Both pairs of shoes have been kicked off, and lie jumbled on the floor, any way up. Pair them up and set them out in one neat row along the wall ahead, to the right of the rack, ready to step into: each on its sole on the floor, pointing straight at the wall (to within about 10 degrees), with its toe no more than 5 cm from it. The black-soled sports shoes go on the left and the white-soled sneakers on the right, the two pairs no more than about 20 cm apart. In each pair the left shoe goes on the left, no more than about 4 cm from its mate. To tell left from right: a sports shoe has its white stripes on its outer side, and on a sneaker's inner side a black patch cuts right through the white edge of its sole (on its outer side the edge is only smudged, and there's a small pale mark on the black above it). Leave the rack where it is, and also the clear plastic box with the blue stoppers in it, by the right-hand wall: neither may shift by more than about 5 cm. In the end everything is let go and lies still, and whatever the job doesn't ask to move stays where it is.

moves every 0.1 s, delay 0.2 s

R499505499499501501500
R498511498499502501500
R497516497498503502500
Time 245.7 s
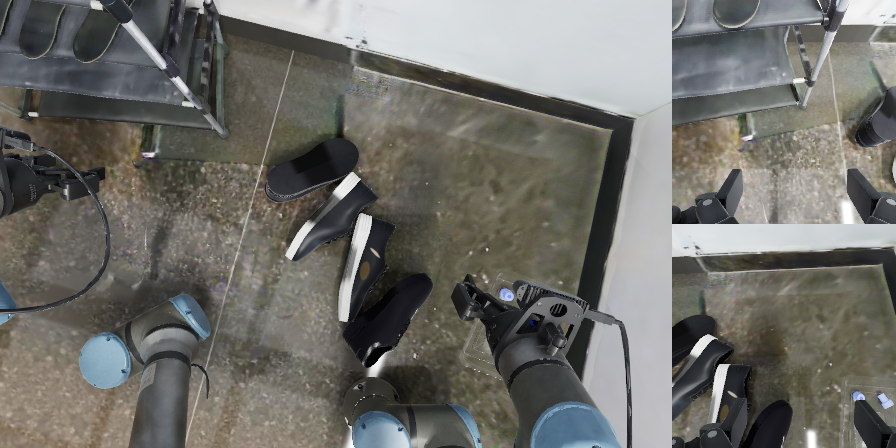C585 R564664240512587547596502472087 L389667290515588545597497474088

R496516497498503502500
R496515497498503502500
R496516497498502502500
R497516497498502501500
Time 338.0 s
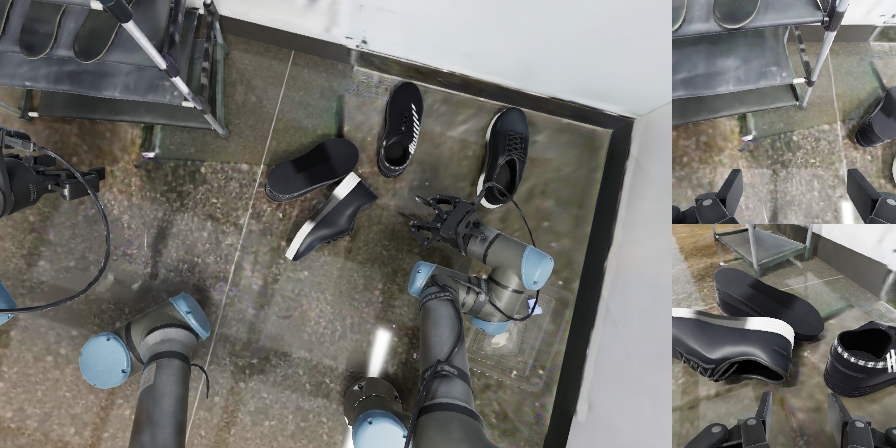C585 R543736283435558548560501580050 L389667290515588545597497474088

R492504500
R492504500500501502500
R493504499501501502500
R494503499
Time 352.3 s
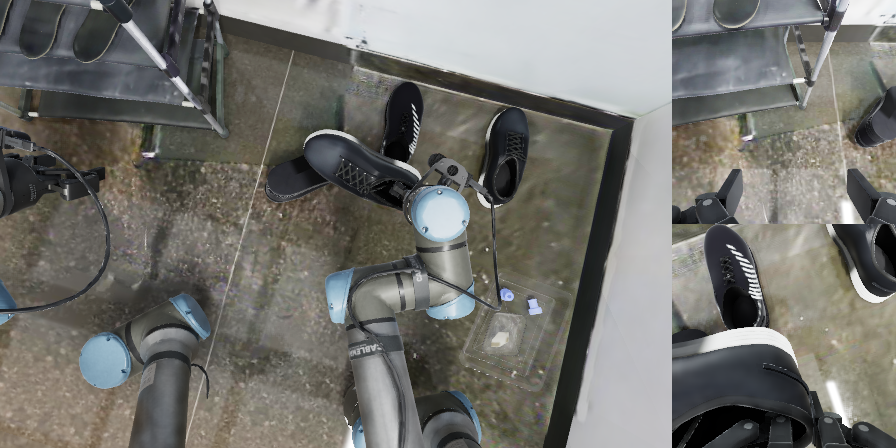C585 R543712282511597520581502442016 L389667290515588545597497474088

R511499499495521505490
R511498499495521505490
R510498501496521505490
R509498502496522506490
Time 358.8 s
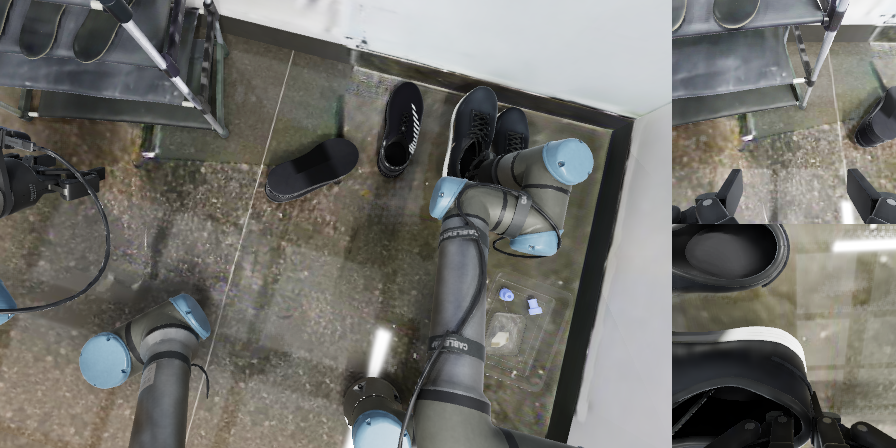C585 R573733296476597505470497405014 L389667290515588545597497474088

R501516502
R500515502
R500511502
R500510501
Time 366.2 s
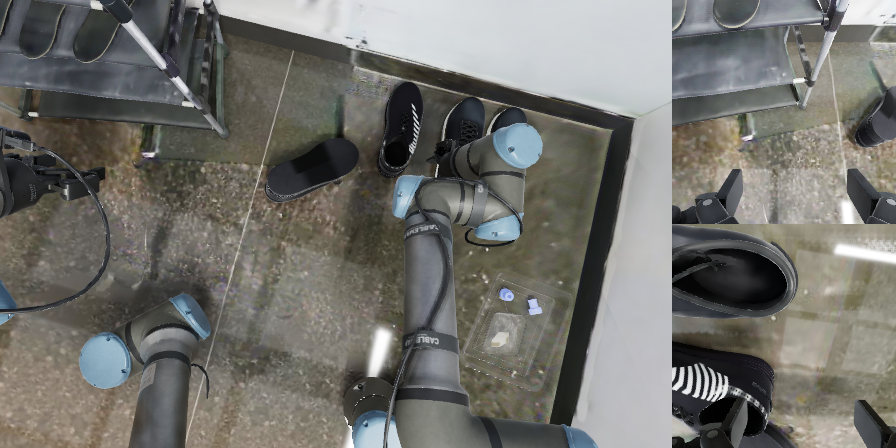C585 R552735298475597499489496401087 L389667290515588545597497474088

R483497501501496500500
R484498500500496500500
R483498500500496500500
R488499499
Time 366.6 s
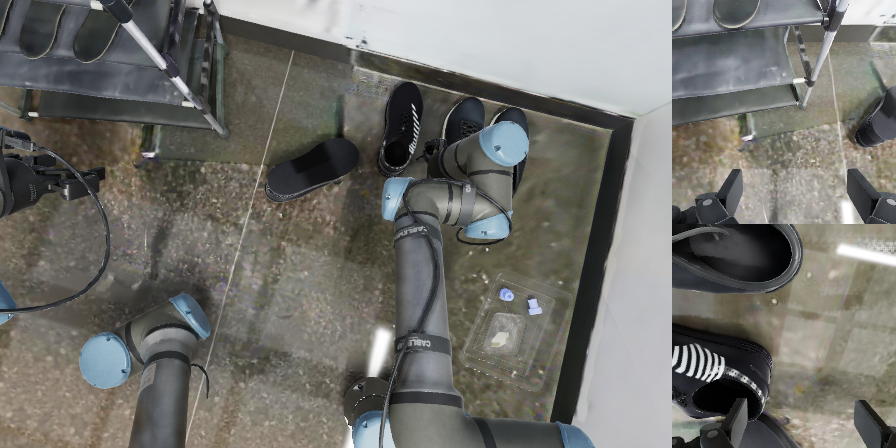C585 R546735299474597499493497400087 L389667290515588545597497474088

R487498500500497501500
R487498500
R483497501500496500500
R483498500501497500500
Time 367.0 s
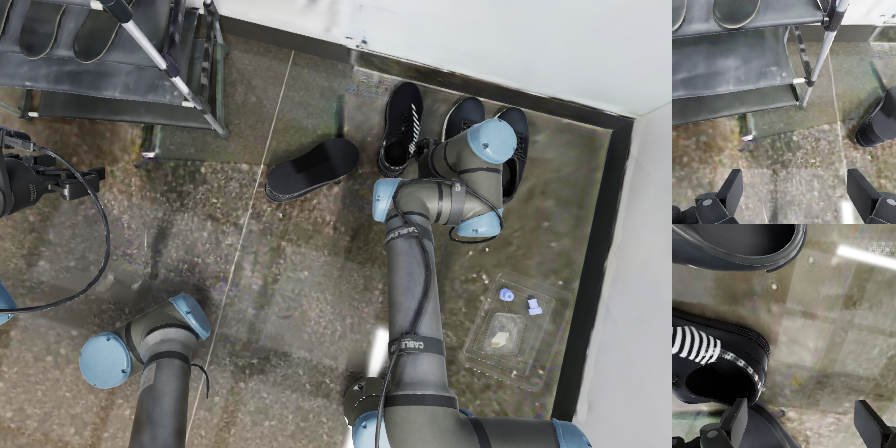C585 R541734299474597498497497400087 L389667290515588545597497474088

R484498500501496500500
R484498500501497501500
R484498501500496501500
R487497501
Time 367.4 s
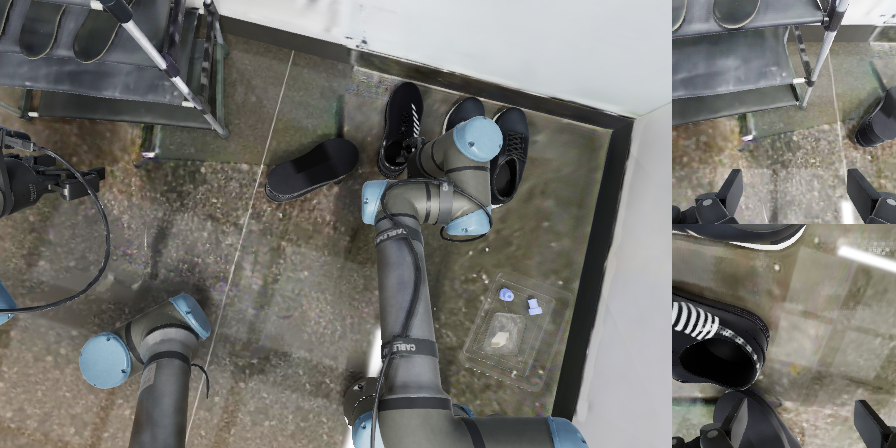C585 R535734299474597497501497400087 L389667290515588545597497474088

R487497501500497500500
R486498500500497500500
R483498501500497500500
R484498501501497500500
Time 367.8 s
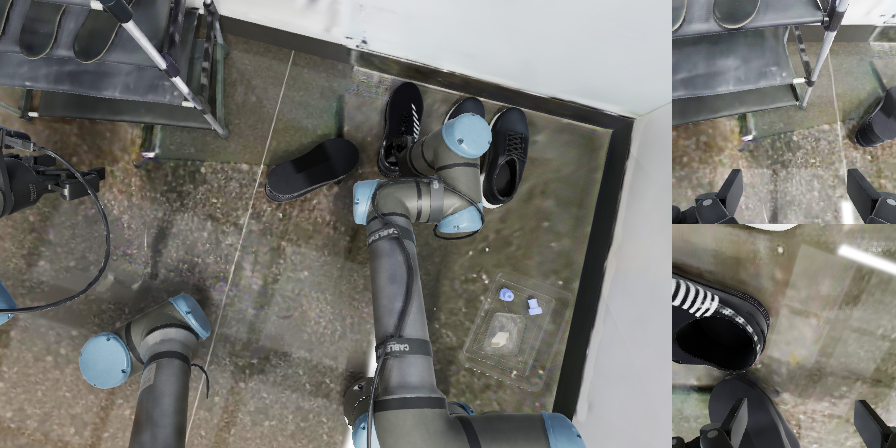C585 R530734299474596496505497400087 L389667290515588545597497474088

R484498501501497501500
R484498500501496501500
R484498500500496501500
R487498500
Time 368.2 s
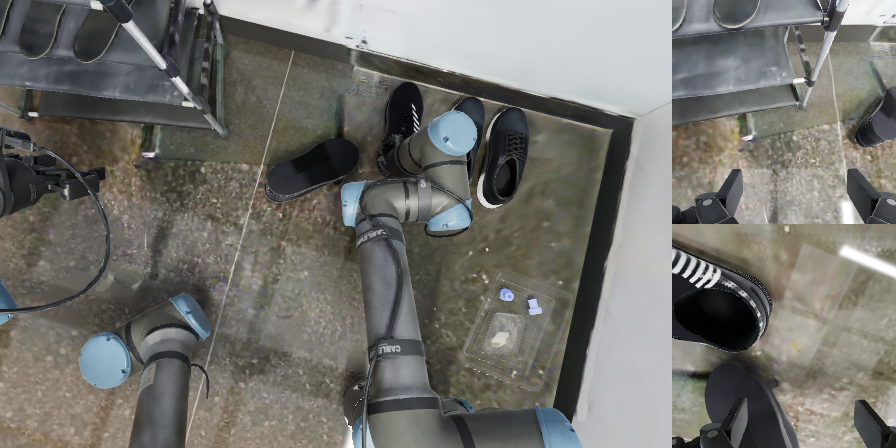C585 R524733299473596495509497400087 L389667290515588545597497474088

R487498501500498500500
R486498501500497500500
R483498501500496500500
R484499501500496501500
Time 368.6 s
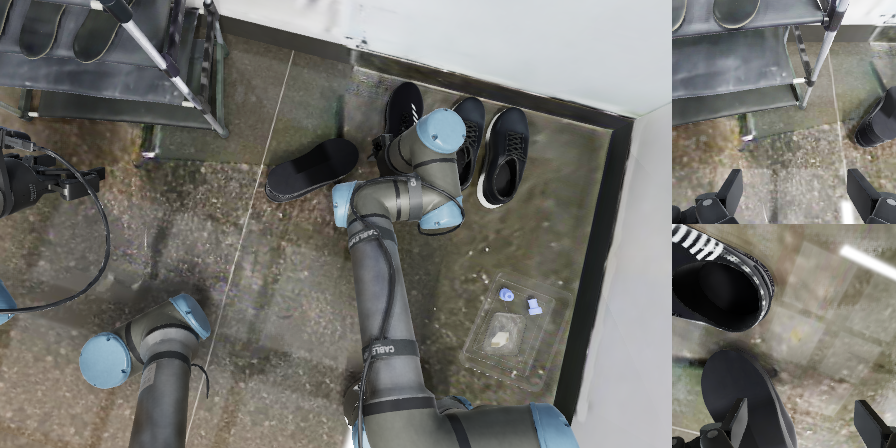C585 R519733299473596494512497401087 L389667290515588545597497474088

R484499501500497501500
R484499501501497501500
R483498501501497500500
R487499500
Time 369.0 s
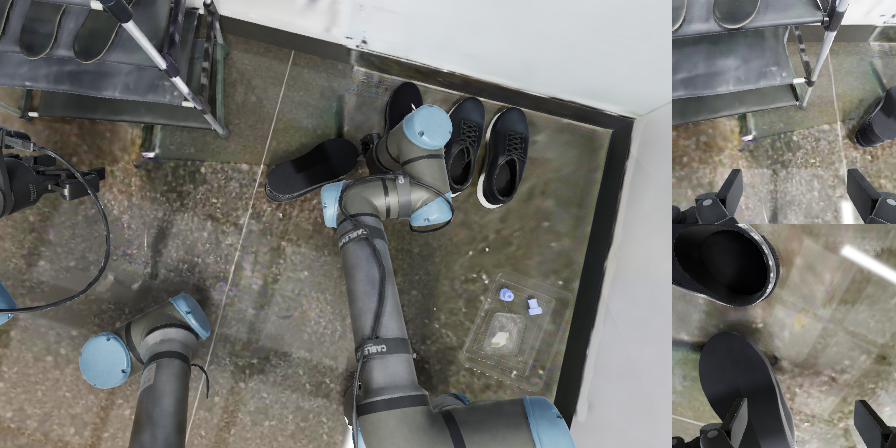C585 R513733299473596493517497401087 L389667290515588545597497474088

R487498500500497500500
R487498500500497501500
R483498501500496501500
R484499501500497501500
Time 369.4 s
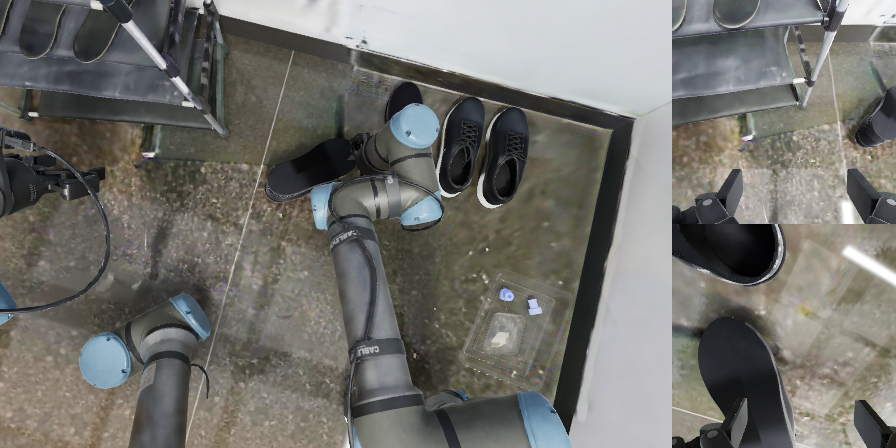C585 R508732299473596492520498402087 L389667290515588545597497474088

R483499501500496501500
R484499500500496501500
R483499500500496501500
R487499501
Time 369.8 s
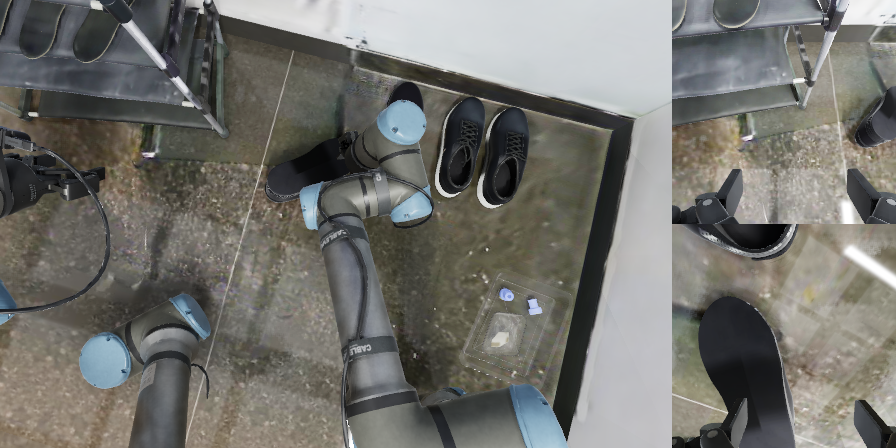C585 R502732300472596491525498403087 L389667290515588545597497474088

R487499501500498500500
R486498501500497500500
R484498500501496500500
R484499501501496501500
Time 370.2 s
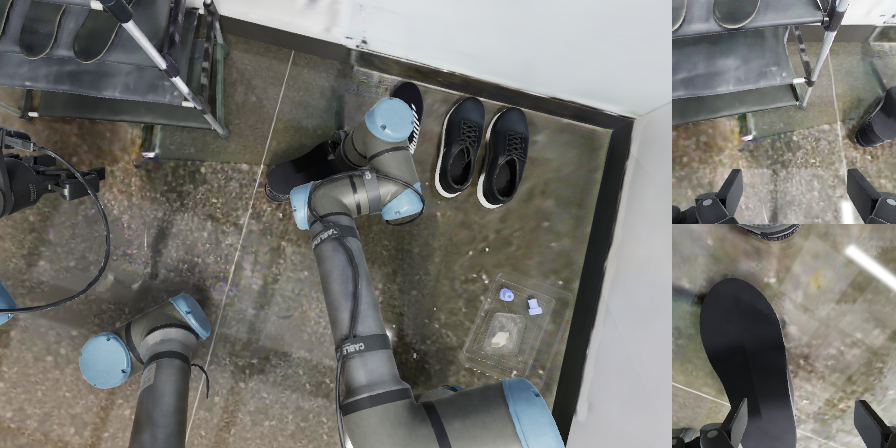C585 R497732300472596490528498404087 L389667290515588545597497474088

R484499501500497501500
R483499501500497501500
R483498500500497501500
R487499500
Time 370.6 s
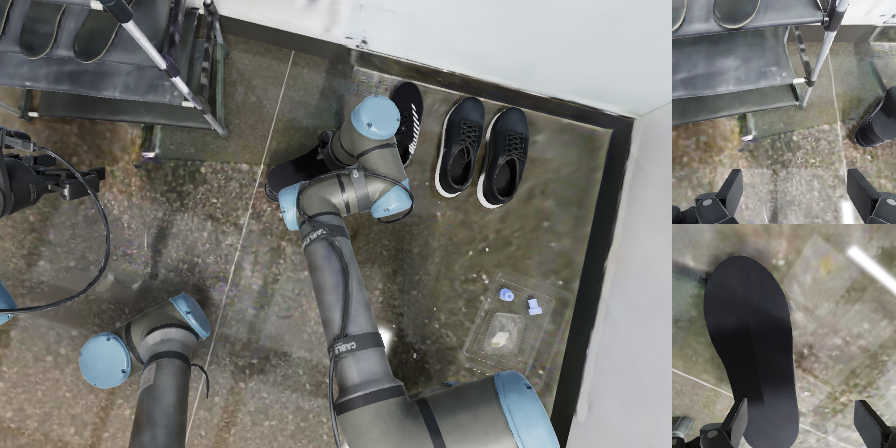C585 R491731300472595489533498405087 L389667290515588545597497474088

R487499501500497501500
R486499501500497500500
R483499501500496501500
R484499500500497501500
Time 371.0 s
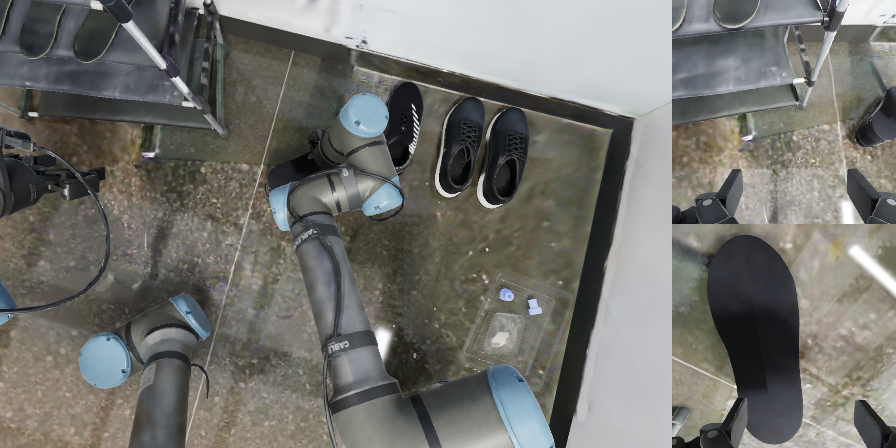C585 R486731300472595488536499407087 L389667290515588545597497474088

R484499500500497501500
R485498501501497500500
R486499501501497500500
R488499501500497501500
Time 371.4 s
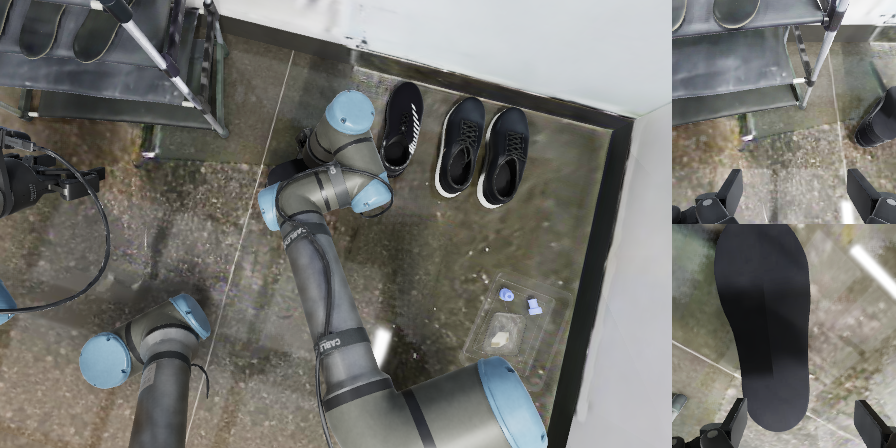C585 R480731300472595487540499408087 L389667290515588545597497474088

R489499501
R490499500500498501500
R490499500
R491499501501498500500
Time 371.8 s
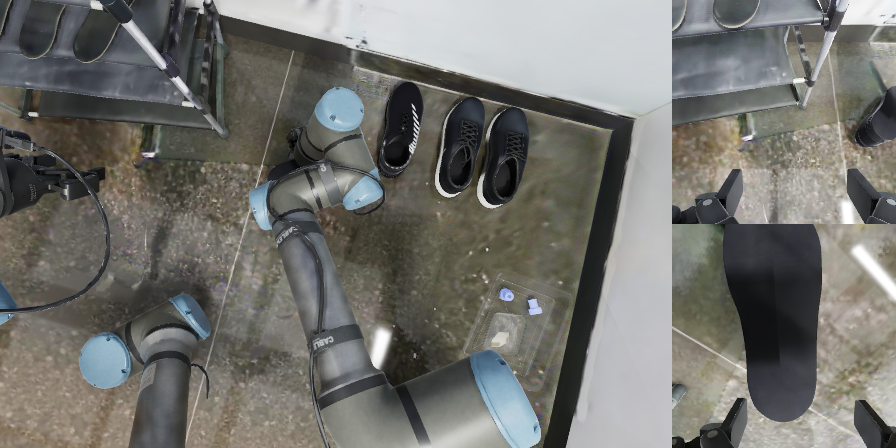C585 R476730300471595486542499409087 L389667290515588545597497474088

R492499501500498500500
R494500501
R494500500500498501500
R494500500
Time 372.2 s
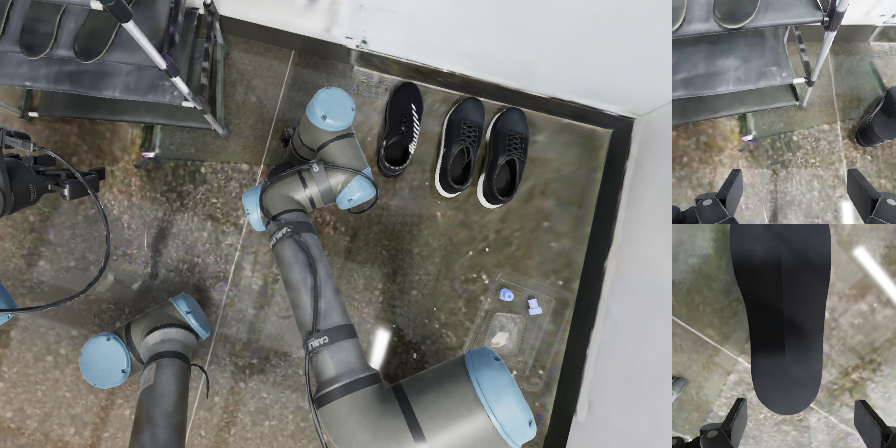C585 R472730300472595486544500410087 L389667290515588545597497474088

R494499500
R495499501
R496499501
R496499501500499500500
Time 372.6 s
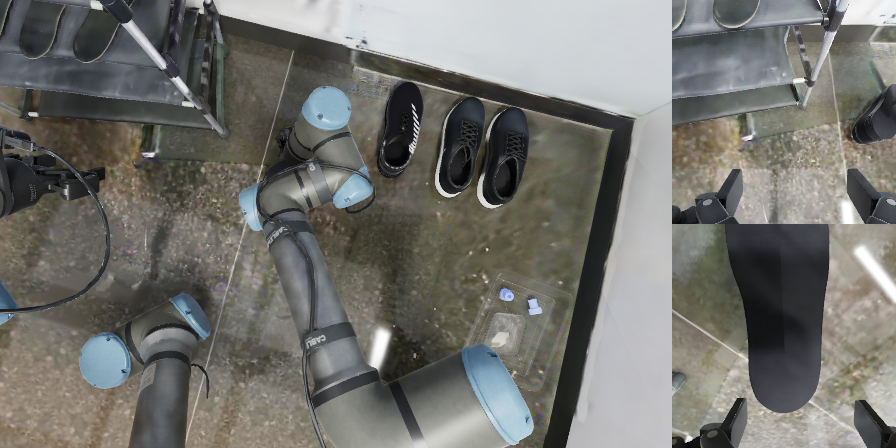C585 R471730300471595485546500411087 L389667290515588545597497474088

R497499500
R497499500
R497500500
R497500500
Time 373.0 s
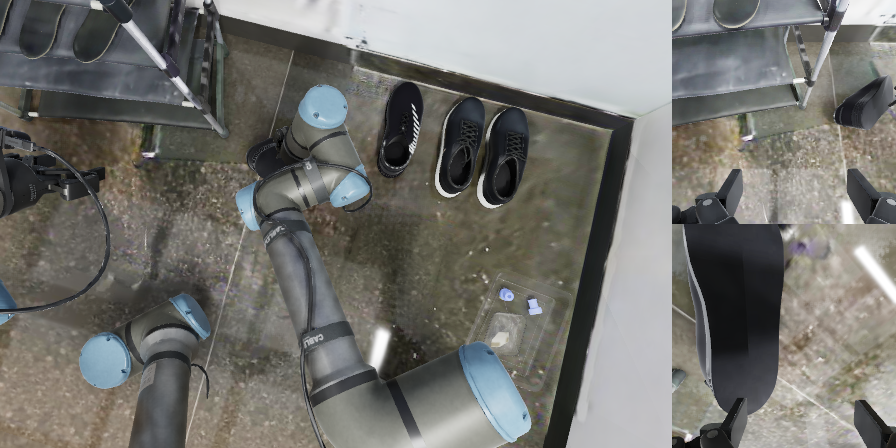C585 R469730300471595485547500411087 L389667290515588545597497474088

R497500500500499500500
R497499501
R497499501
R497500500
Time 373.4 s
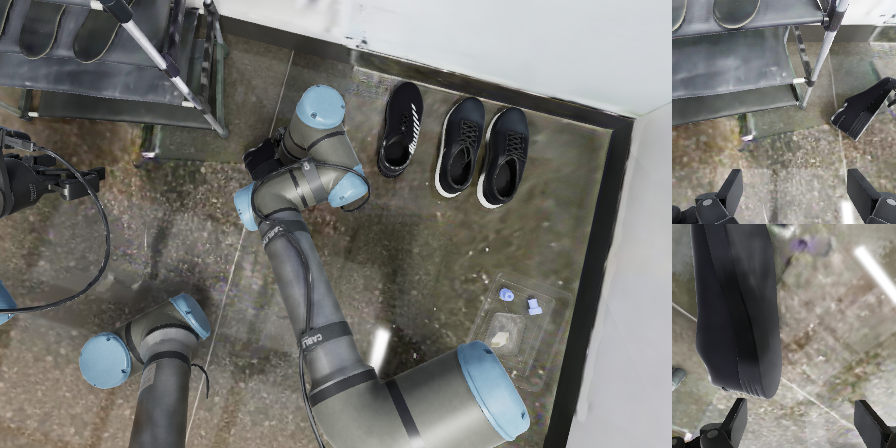C585 R468730300472595485547500412087 L389667290515588545597497474088

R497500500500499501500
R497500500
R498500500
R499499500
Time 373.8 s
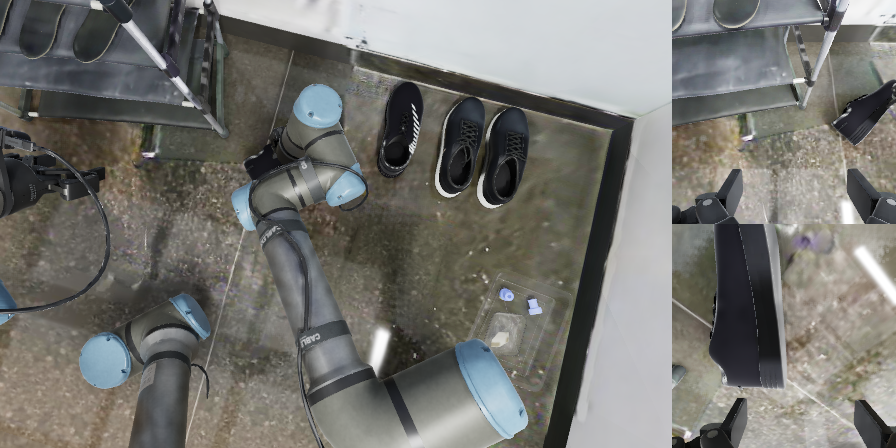C585 R467730300471595484548500412087 L389667290515588545597497474088

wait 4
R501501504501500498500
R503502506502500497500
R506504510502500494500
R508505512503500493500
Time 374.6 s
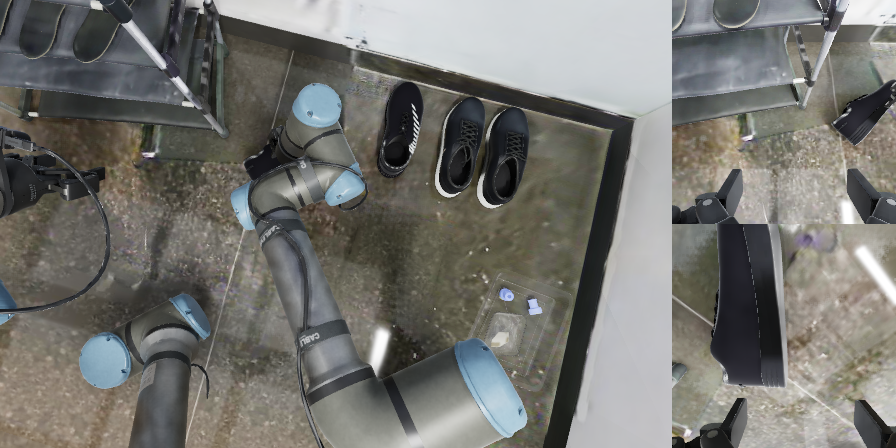C585 R467730301472595485548500412087 L389667290515588545597497474088

R508505514503501492500
R505504509502501495500
R505504509502501494500
R507505510502500493500
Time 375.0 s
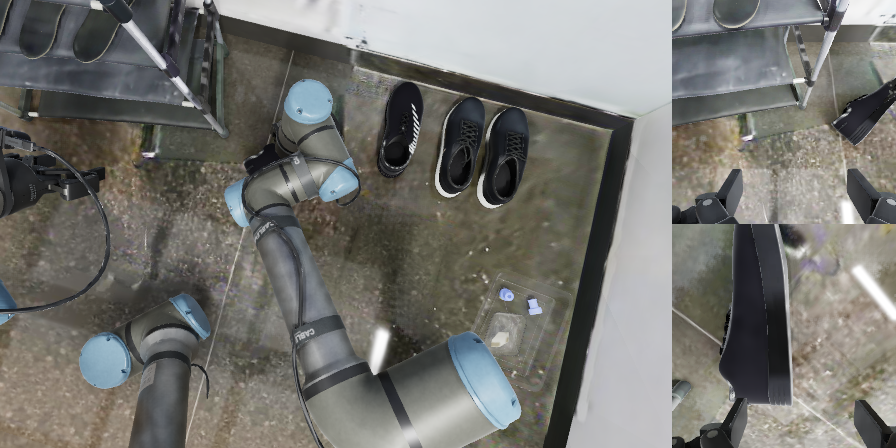C585 R469731305480597489548500412087 L389667290515588545597497474088

R508505514503500492500
R508505514503501492500
R507505512502501493500
R507505511502501493500
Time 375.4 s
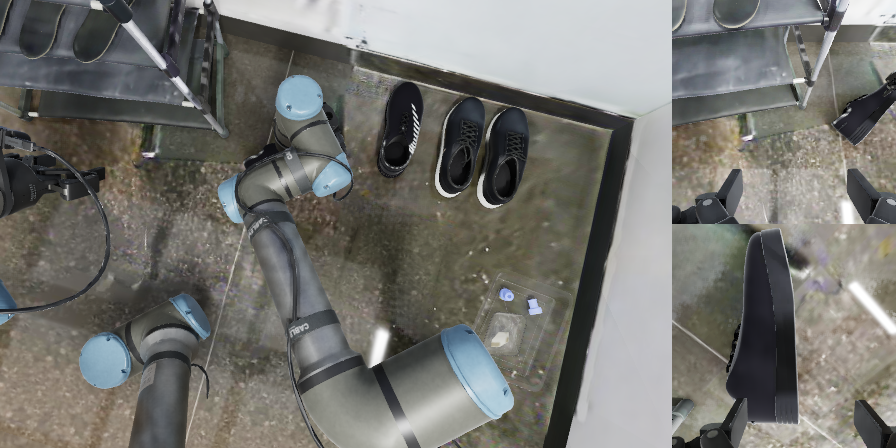C585 R472733309488599492547499412087 L389667290515588545597497474088

R507505511502500494500
R507505510503500494500
R506504509502500495500
R505503508502501495500
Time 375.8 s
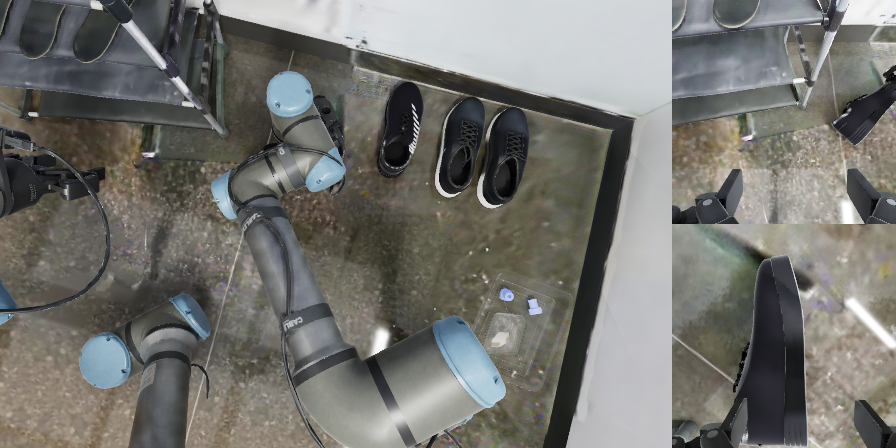C585 R474734314496600495546498411087 L389667290515588545597497474088

R505503508502501495500
R505504507502501495500
R503503505
R502502504
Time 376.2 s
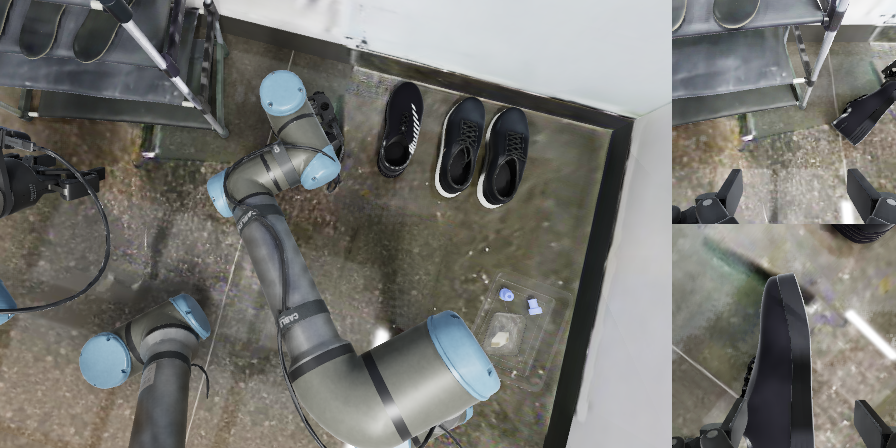C585 R476735317503600498545497411087 L389667290515588545597497474088

R502502504500500498500
R504503505501500497500
R504503505501500496500
R503502504
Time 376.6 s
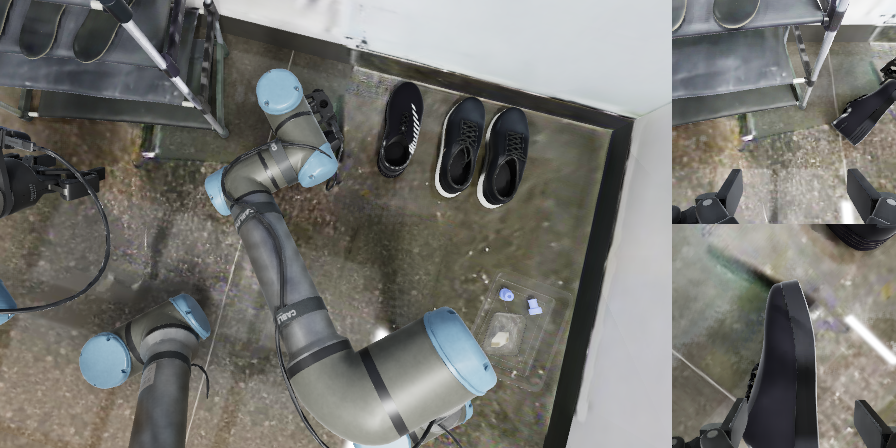C585 R477735319505600499545497411087 L389667290515588545597497474088

R503502503501500498500
R503502503501500498500
R503502503
R502501503500500498500
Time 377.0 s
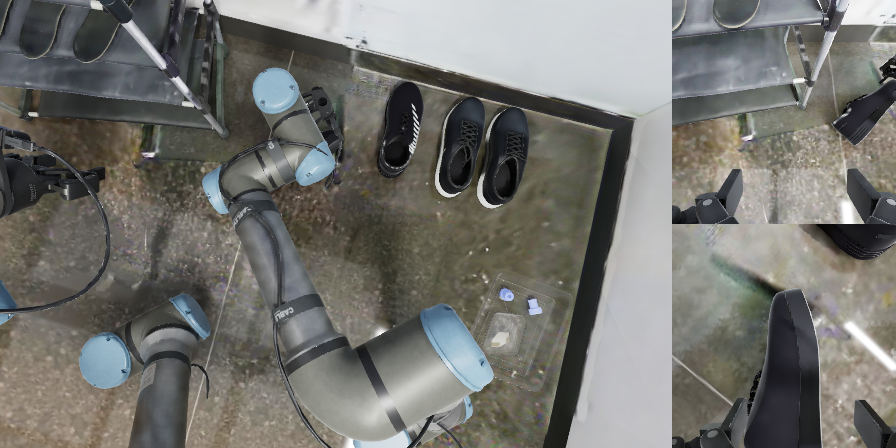C585 R478736320508600501545497411087 L389667290515588545597497474088

R502502502
R502502502501500498500
R501502502
R501502501
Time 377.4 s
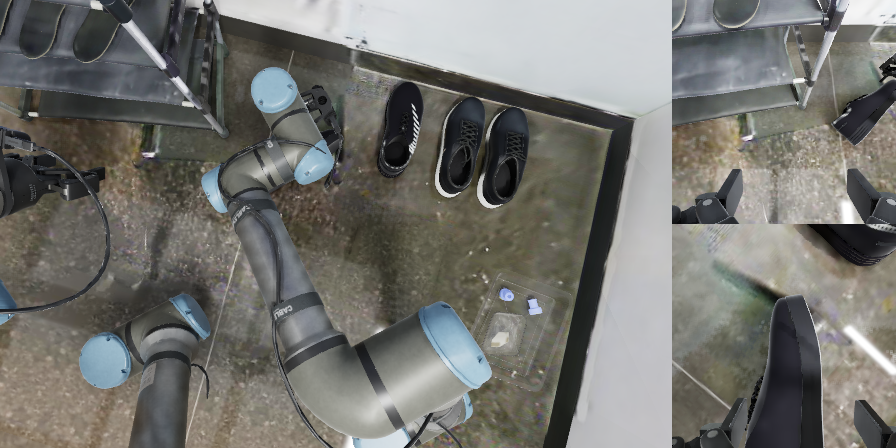C585 R479736321510599501545497411087 L389667290515588545597497474088

R502501501500501499500
R502501502
R503502502500500498500
R502502502
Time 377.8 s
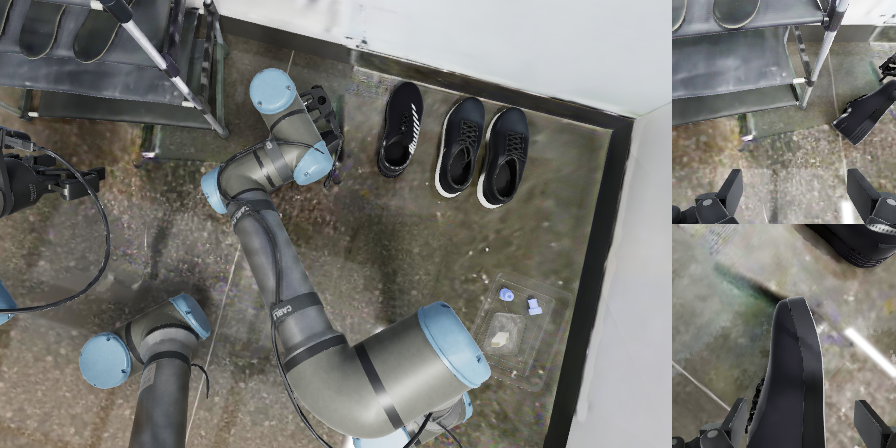C585 R479736322512599502544497410087 L389667290515588545597497474088

R503502502501500498500
R502502502
R502502502
hold
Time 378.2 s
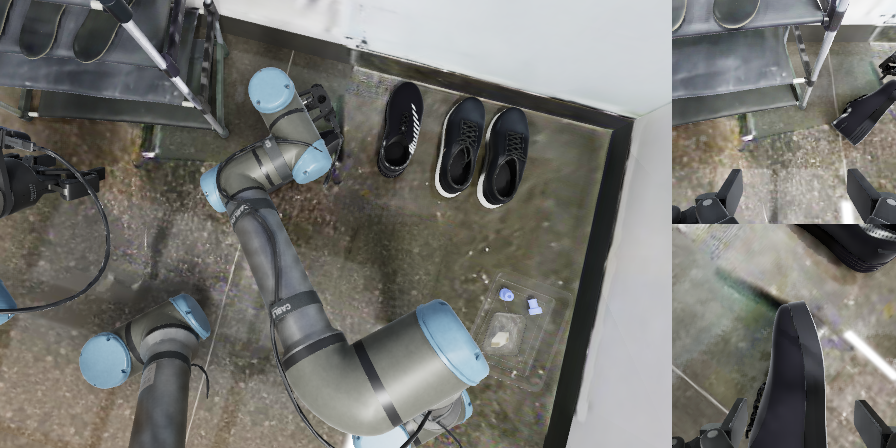C585 R480737323513599503544497410087 L389667290515588545597497474088

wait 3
R502505501
R503508501500500501500
R504513501501501502500
R505515501501501503500
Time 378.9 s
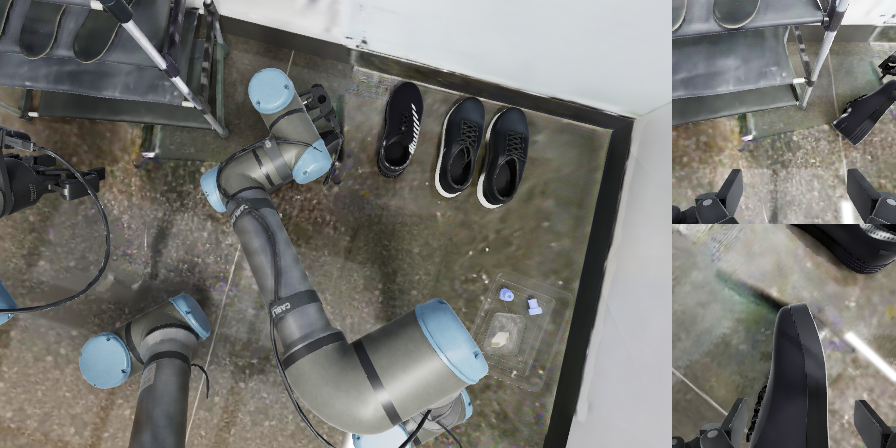C585 R480738323514599503544497410087 L389667290515588545597497474088

R505517501
R503512501
R502512500500500501500
R502512500
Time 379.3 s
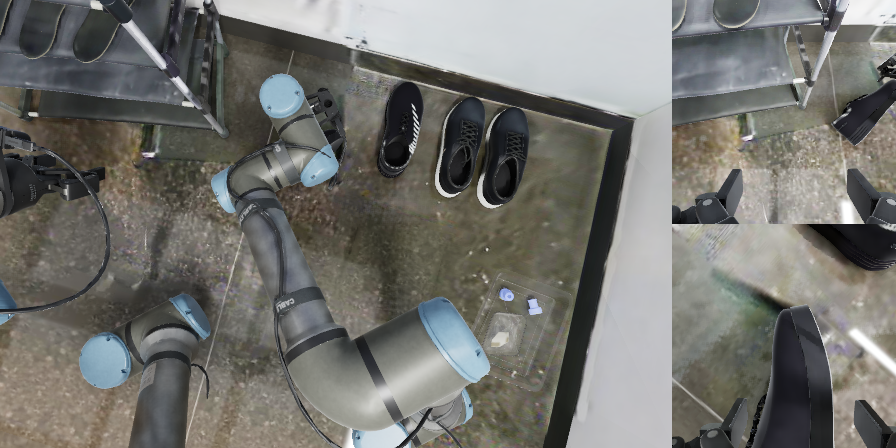C585 R482743324511599504543499410087 L389667290515588545597497474088

R502514500
R501513500
R501508500
R501507500
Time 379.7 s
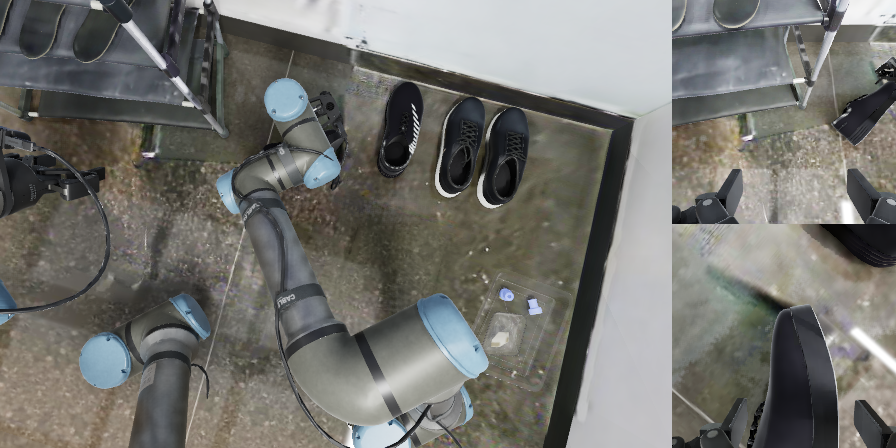C585 R482747324510599505543500410087 L389667290515588545597497474088

R501507500
R501509500
R501509499
R501508499
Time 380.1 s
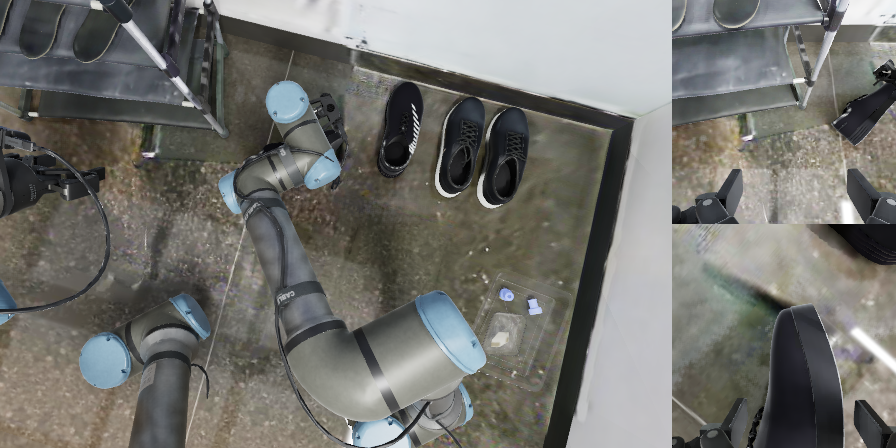C585 R482750324510599505543500410087 L389667290515588545597497474088

R501507499
R501506500
R501506500
R501506500
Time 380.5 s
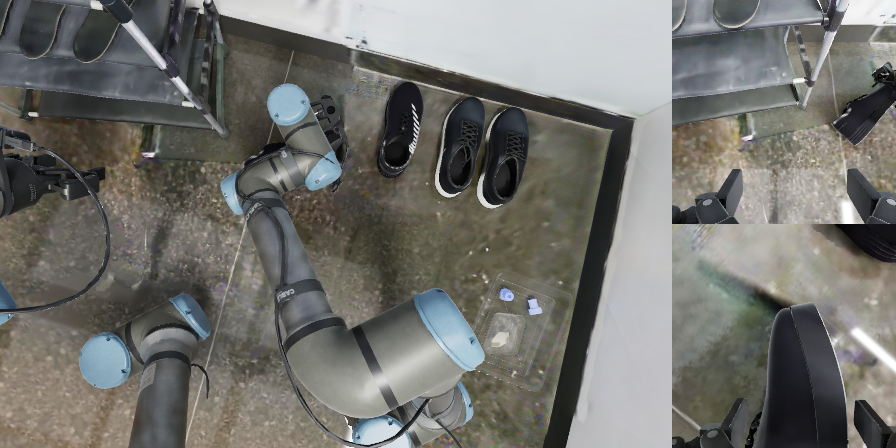C585 R483752324510599505543500410087 L389667290515588545597497474088

R501505499
R501505499
R501504499
R501504500
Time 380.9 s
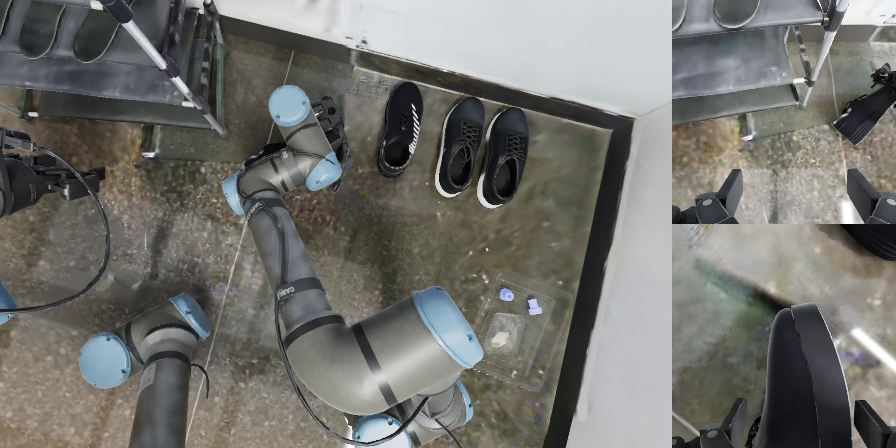C585 R483754324510599505543500410087 L389667290515588545597497474088

R500503500
R500504500
R500504500
R500504499
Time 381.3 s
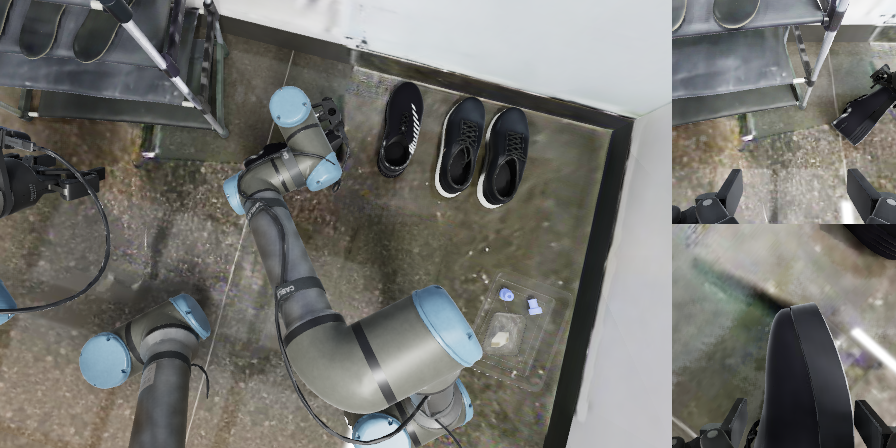C585 R483755324510599505543500410087 L389667290515588545597497474088

R501503499
R501502499
R500502500
R500503500
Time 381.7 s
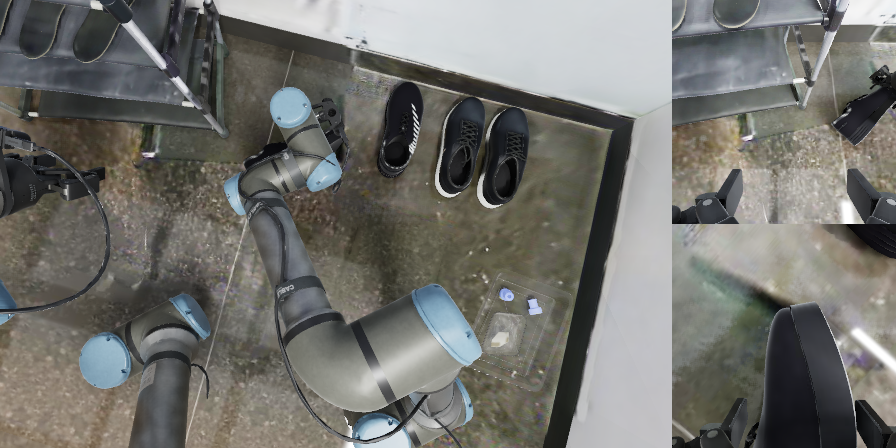C585 R483756324510599505543500410087 L389667290515588545597497474088

R500504500
R501504500
R501503499
hold
